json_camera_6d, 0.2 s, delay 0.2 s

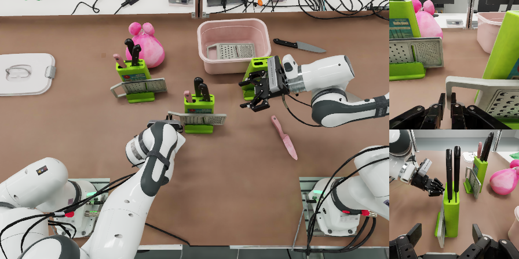R 172 -129 875, -82 17 54, 1 -95 32, 84. L -110 -47 1021, 1 -62 78, 100 1 0, 10. Camera 1035, -1 -32 -95
{"right": {"position": [0.172, -0.129, 0.875], "rotation": [-0.571, -0.272, -0.774, 0.015, -0.947, 0.322], "gripper": 0.084}, "left": {"position": [-0.110, -0.047, 1.021], "rotation": [0.009, -0.784, -0.621, 1.000, 0.014, -0.003], "gripper": 0.010}}

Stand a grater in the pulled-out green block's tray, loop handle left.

{"right": {"position": [0.172, -0.129, 0.875], "rotation": [-0.571, -0.272, -0.774, 0.015, -0.947, 0.322], "gripper": 0.084}, "left": {"position": [-0.105, -0.044, 1.032], "rotation": [-0.004, -0.781, -0.624, 1.000, 0.007, -0.015], "gripper": 0.000}}
